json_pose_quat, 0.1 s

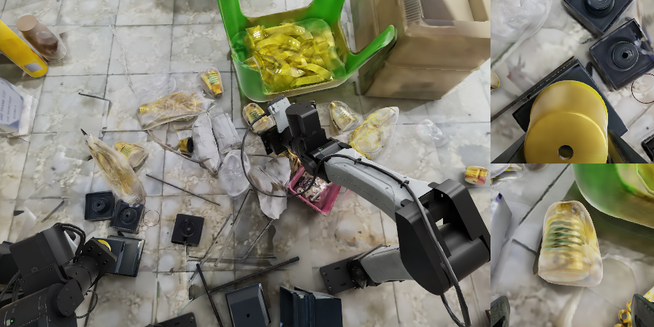R 431 -169 79, 70 21 -69, 28 -96 0, 81. L 221 321 148, 31 19 -93, 50 -87 -1, 48. Camera 148 1 765, 28 -9 -96, -30 -95 0
{"right": {"position": [0.431, -0.169, 0.079], "rotation": [0.057, -0.909, -0.130, -0.393], "gripper": 0.081}, "left": {"position": [0.221, 0.321, 0.148], "rotation": [0.053, -0.950, -0.253, -0.177], "gripper": 0.048}}

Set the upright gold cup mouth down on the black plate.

{"right": {"rotation": [0.057, -0.908, -0.129, -0.394], "gripper": 0.082}, "left": {"rotation": [0.053, -0.949, -0.255, -0.177], "gripper": 0.004}}
